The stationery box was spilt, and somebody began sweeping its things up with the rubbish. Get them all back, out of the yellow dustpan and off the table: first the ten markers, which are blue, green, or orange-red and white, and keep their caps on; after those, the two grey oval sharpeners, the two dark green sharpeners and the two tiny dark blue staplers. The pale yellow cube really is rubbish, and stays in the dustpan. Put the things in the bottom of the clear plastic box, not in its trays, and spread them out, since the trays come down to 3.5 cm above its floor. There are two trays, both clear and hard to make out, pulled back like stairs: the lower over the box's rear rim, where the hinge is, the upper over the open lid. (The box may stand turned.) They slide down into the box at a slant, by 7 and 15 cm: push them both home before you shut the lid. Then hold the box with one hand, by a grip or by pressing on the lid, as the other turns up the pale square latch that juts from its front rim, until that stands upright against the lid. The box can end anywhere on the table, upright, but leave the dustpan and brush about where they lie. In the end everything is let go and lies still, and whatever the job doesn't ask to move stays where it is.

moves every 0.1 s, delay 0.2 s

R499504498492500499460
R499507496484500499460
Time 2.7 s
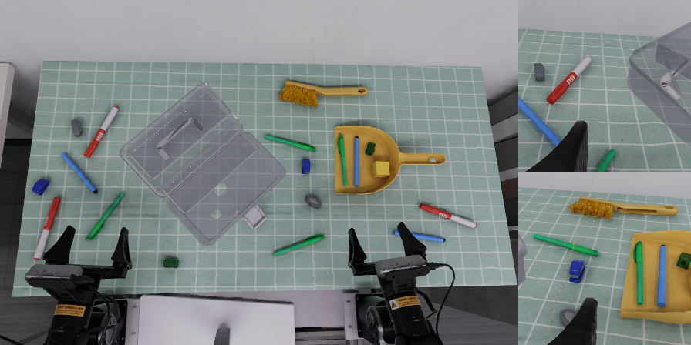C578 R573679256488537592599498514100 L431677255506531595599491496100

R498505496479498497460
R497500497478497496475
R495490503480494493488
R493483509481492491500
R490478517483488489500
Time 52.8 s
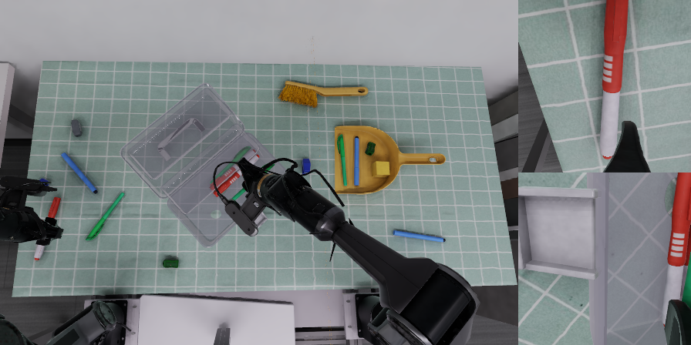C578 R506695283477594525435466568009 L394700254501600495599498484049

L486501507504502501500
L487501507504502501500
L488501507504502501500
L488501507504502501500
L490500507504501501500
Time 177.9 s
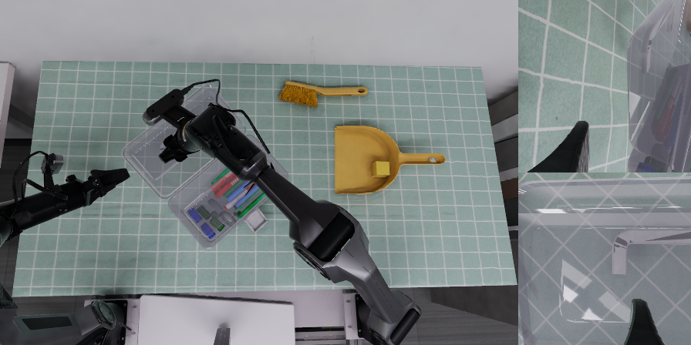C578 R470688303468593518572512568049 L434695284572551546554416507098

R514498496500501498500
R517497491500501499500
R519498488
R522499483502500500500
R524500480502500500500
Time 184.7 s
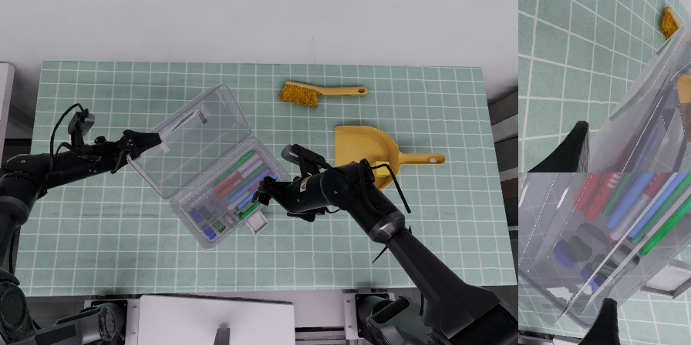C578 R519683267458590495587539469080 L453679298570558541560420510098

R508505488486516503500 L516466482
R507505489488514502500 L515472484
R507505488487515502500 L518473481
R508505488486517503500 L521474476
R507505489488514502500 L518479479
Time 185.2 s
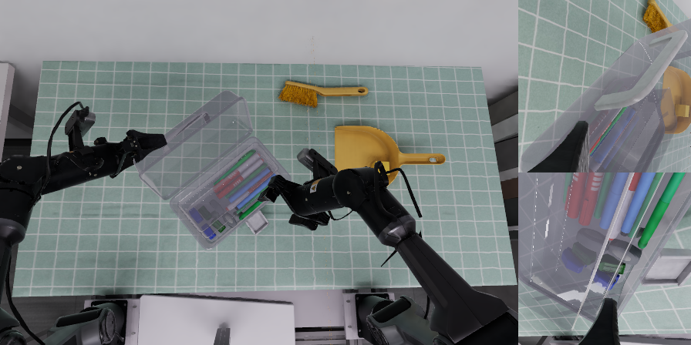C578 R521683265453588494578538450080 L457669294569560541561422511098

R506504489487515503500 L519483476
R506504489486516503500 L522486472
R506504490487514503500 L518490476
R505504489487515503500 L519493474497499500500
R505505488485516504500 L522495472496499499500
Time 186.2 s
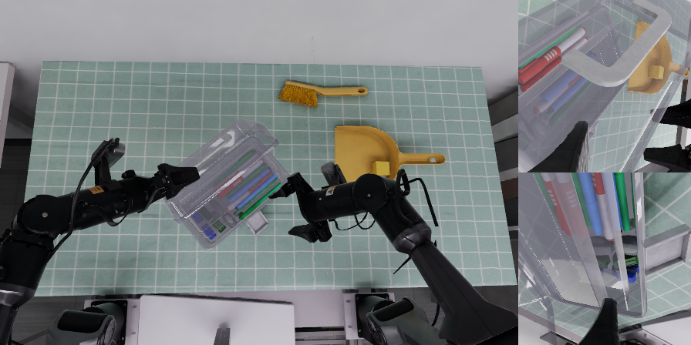C578 R523683262442581494546526415080 L477659273573560533558420516098

R503504491484516504500 L520517477484501495500
R503504491483519505500 L522525474483501493500
R503504490482519505500 L522532475484501492500
R502504490485514504500 L515527482489500494500
R502504491485514504500 L512529486495500494500
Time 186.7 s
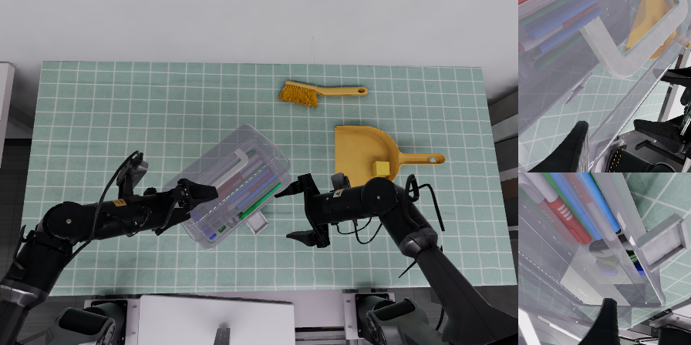C578 R524683261436577495524514404080 L485666263579558518551421533098

R502504491484515505500 L511532487499499494500
R501504491486513504500 L509528490500499495500
R500504491484514505500 L504518496
R500505491482516505500 L501508500
R500506491480518506500 L499507500
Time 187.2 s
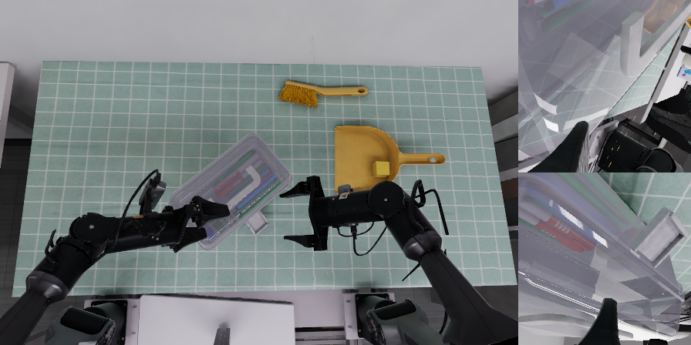C578 R524683260432573497506501400080 L490675258584552515544418537098

R499507491478518506500 L499507499
R498508491477518506500 L498507499
R498509491476518506500 L498507499
R496512490475517506500 L498506499
R495515490474515506500 L498506499
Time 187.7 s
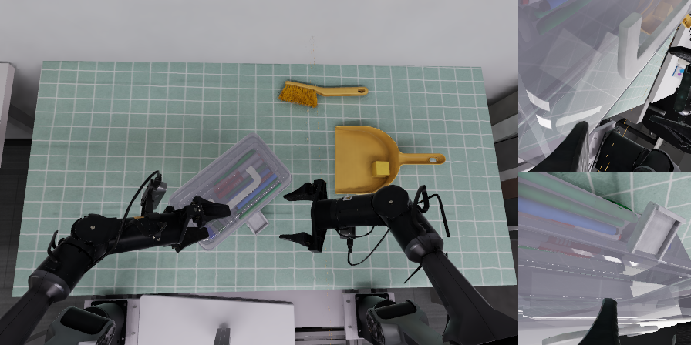C578 R524684260427568499485482403080 L490675258585551516543417537098

R492518488472513505500 L499506499
R490520487471512505500 L499505499
R489520485472510504500 L499505499
R490519484474508503500 L499505499
R491516484477507503500 L499505499
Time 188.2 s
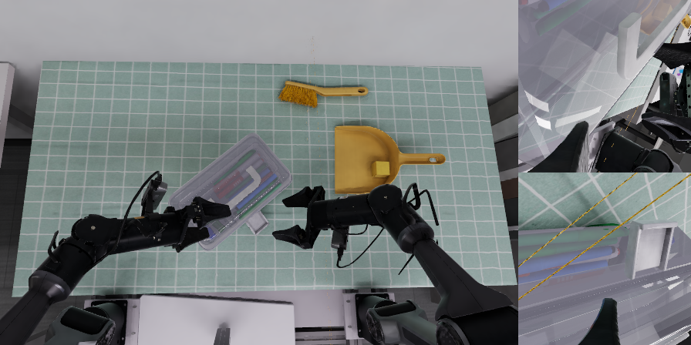C578 R521690260423563494467452419080 L490675258585551516543417536098

R493510485483504502500 L499505499
R494508485485503502500 L498505499
R494508485485503502500 L498505499
R494510486484504502500 L498505499
R494510485484504502500 L498505499
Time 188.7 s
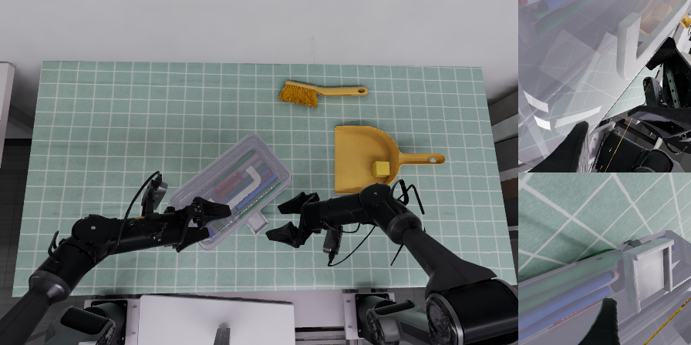C578 R519694259422561490462441429080 L490675258585551516543417536098

R494510485484504502500 L499505499
R496508486486503502500 L499505499
R497505487489502501500 L498505499
R498503487491501501500 L498505499
R498502488492500502500 L498505499
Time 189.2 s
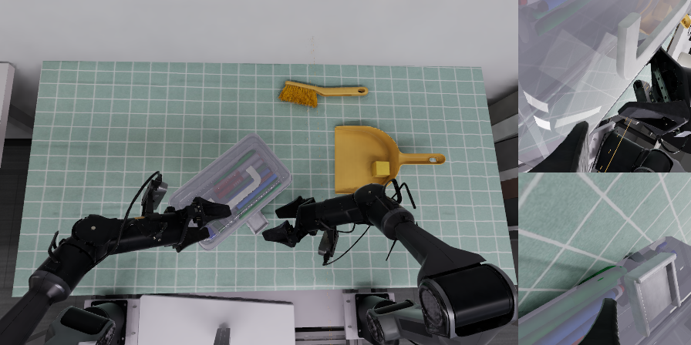C578 R518697258421560487459433438080 L490675258585551516543417536098

R498502488492500502500 L498505499
R498502488492500502500 L498505499
R498501490494500501500 L498505499
R499500493496500501500 L498505499
R499499497 L498505499
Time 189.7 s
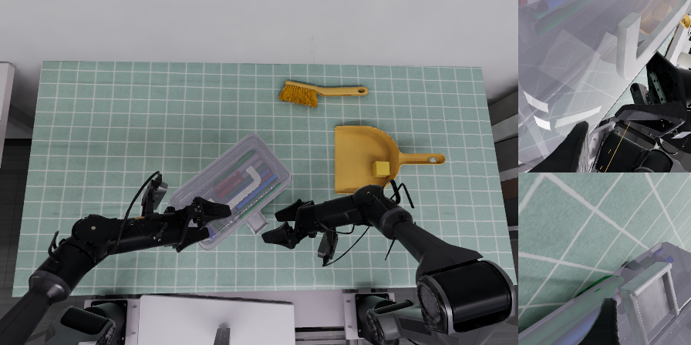C578 R517697256421559484459430442080 L490675258585551516543417536098

L498505499
L498505499
L498505499
L498505499
L498505499
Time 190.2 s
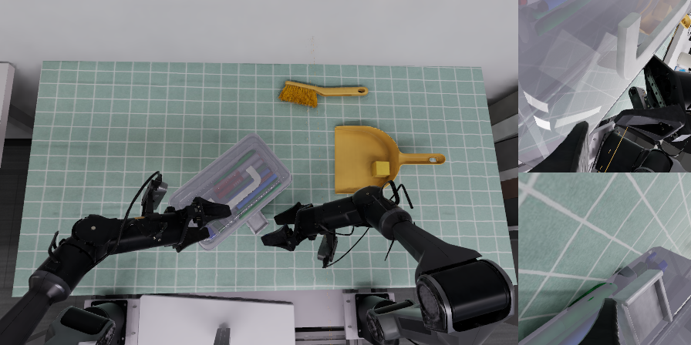C578 R517697255420558483460428443080 L490675258585551516543417536098

R495506500 L498505499
R491512500 L498505499
R487516499 L498505499
R486518500 L498505499
R485518500503500499500 L498505499
R485517500503500498500 L498505499
R491512501503500498500 L498505499
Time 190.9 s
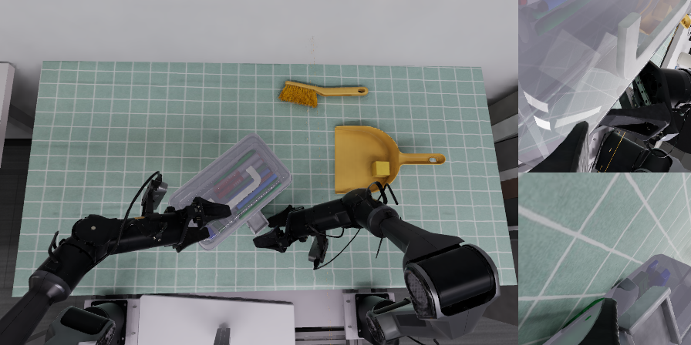C578 R511702254419556482461427445080 L490675258585551516543417536098

R496507502 L498505499
R501500502 L498505499
R502495501 L498505499
R502491501 L498505499
R503489500 L498505499
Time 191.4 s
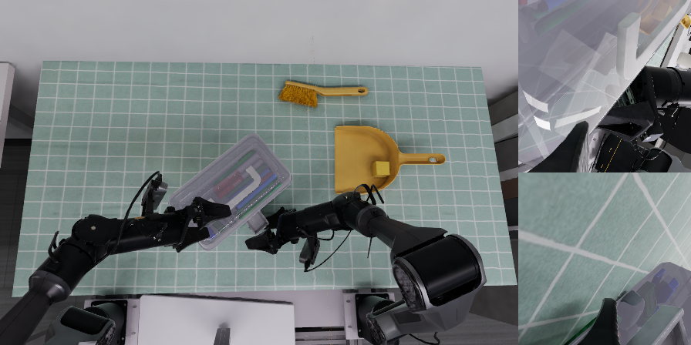C578 R509704253420557482460427445080 L490675258585551516543417536098

R502486499 L498505499
R501485499 L498505499
R501484499 L498505499
R500483498 L498505499
R500483499 L498505499
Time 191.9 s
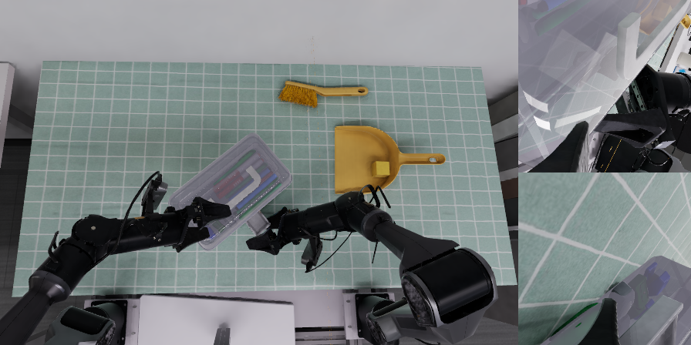C578 R509700253421558483458428445080 L490675258585551516543417536098

R500482499 L498505499
R499482500502498501500 L498505499
R498481501502498502500 L498505499
R497480502502498502500 L499504499
R496480503502498502500 L499504499
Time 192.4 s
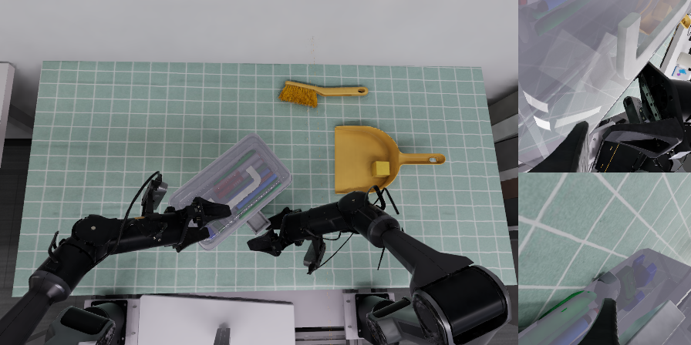C578 R510695252421559484457428446080 L490675258585551516543417536098

R494481505503498502500 L498505499
R493482507503497501500 L498504499
R492485508503497501500 L498504499
R492487508503498501500 L498505499
R493489508503498501500 L499504499
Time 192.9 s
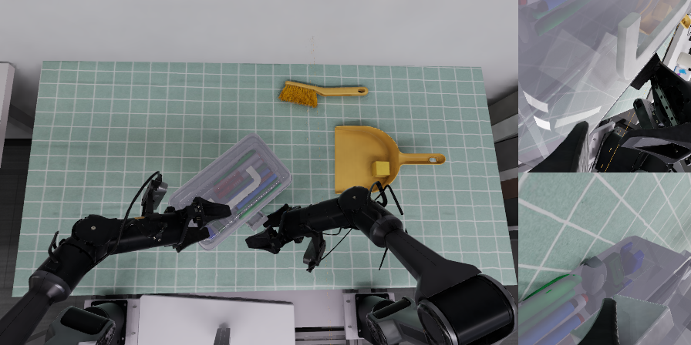C578 R508691254421559483458427446080 L490675258585551516543417536098

R495491506503498501500 L499504499
R497493505503499501500 L498505499
R498496503503499501500 L498505499
R499496503503499501500 L498504499
R499496503503499501500 L498504499
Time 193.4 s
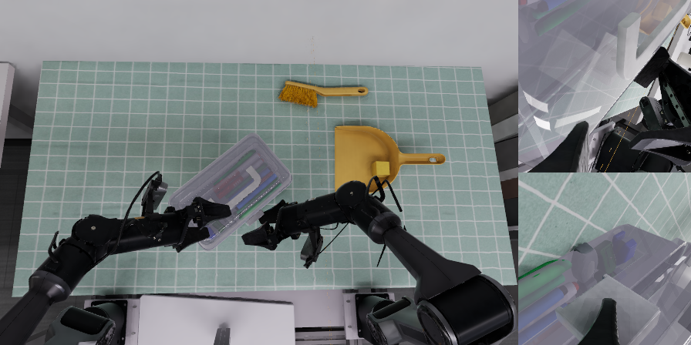C578 R507689255420558483459427445080 L490675258585551516543417536098

R499496504503499501500 L499504499
R499496504 L499504499
R499497503 L498504499
R499498502 L498505499
L499504499
L498504499
L498504499
L499504499
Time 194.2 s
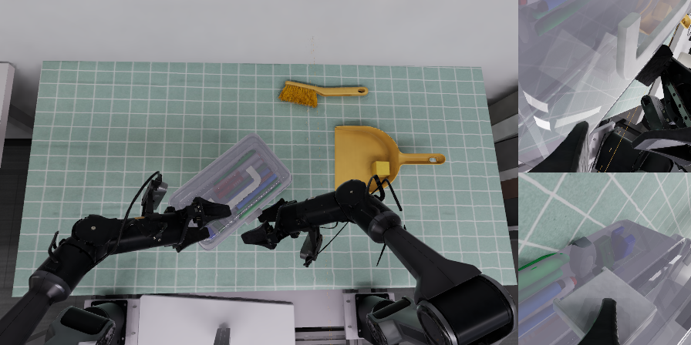C578 R506688256420558483460428443080 L490675258585551516543417536098

L499504499
L498504499
R499500501 L498504499
R498500503 L499505499
R498500502 L499504499
R499500502 L498504499
R498500503 L498505499
R498500502 L498504499
R498500502 L498504499
R499500502 L499504499
R499500502 L499504499
R499500502 L498504499
L498504499
L499504498
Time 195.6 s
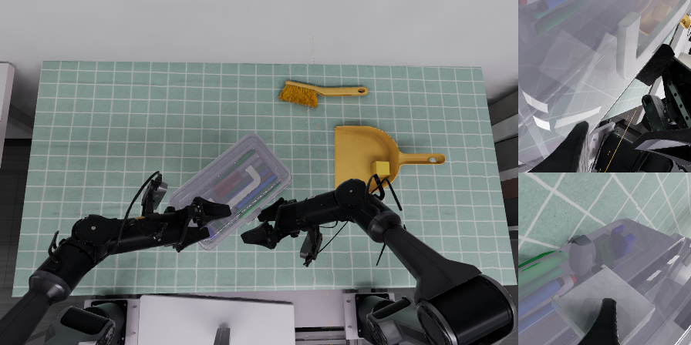C578 R506688256420558483460428443080 L490675258585551516543417536098

L499504498
L498504498
L498504498
R509497497499503500500 L495491495506499500500
R519494493499506501500 L491477492512498498500
R525489495498509502500 L485474486515496497500
R526489496497509503500 L484472484515495496500
R522489496497507504500 L485474485514495496500
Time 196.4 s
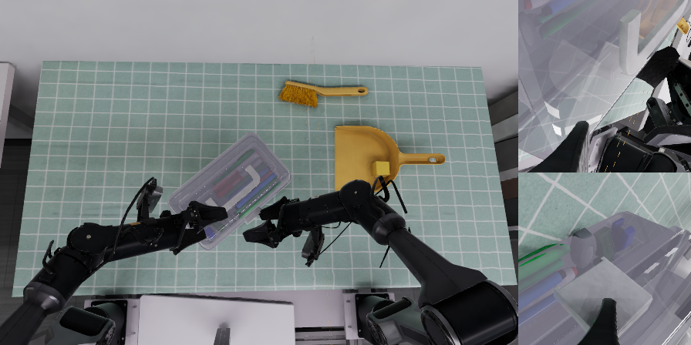C578 R509685257419557488458428444080 L487673255584550522543415531098

R515494494497504503500 L491480491510496496500
R512495493497503502500 L492484493508496496500
R511496494498503502500 L493486493508496497500
R511496494497503502500 L493486493508496497500
R511497493497503502500 L494486494508496496500
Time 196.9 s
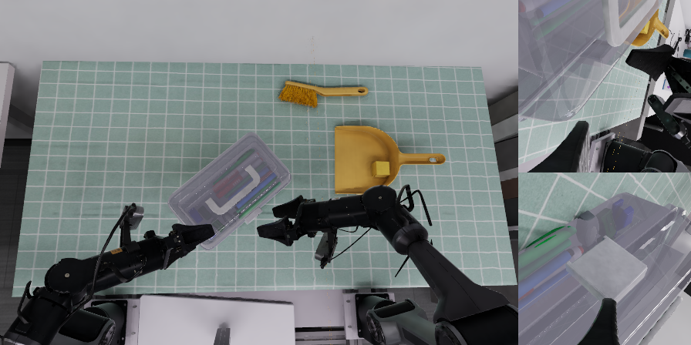C578 R515681259415553495457426448080 L483670250583545533540411522098

R510497493497502502500 L495487494507497496500
R509498492497502501500 L496487494506498496500
R508498493498502501500 L497486494506498496500
R509498492498502501500 L496485494507498496500
R507500492497501501500 L497486497505498497500
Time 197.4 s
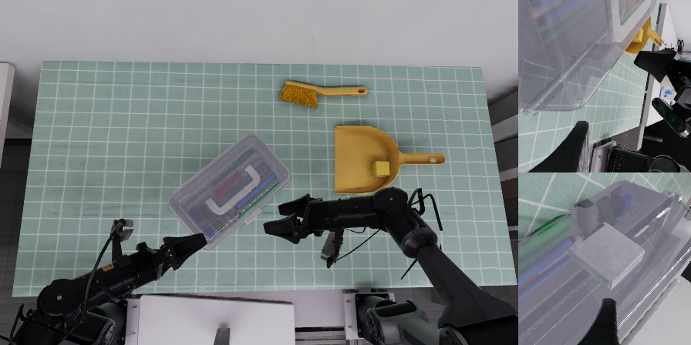C578 R517679260414551498457425449080 L480669247582542539538409517098

R505501491497501501500 L500487499504499497500
R504502491497500500500 L501488501503499497500
R503503490 L501488500503500497500
R503503491 L501487500503500497500
R503503491 L502487500503500497500
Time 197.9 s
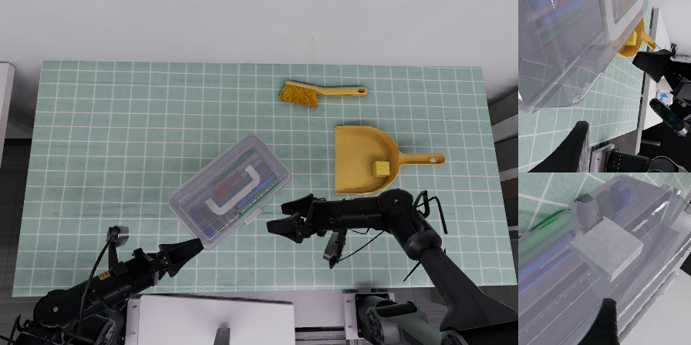C578 R518678261413550500457425450080 L479669246581540542538408515098

R503502492 L502488500502500497500
R502502494 L501491501
R501501497 L501493502
R501501498 L501495501
L501497500
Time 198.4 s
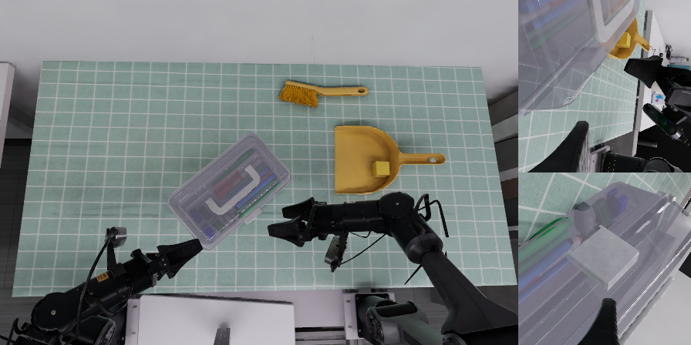C578 R519678259413550499457424452080 L479667246582538543536408513098

hold
hold
hold
hold
hold
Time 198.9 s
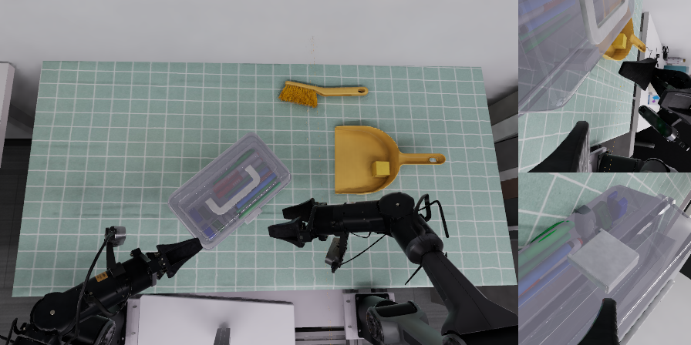C578 R519678258413550498457424452080 L479666246582537544535407513098

hold
hold
hold
hold
hold
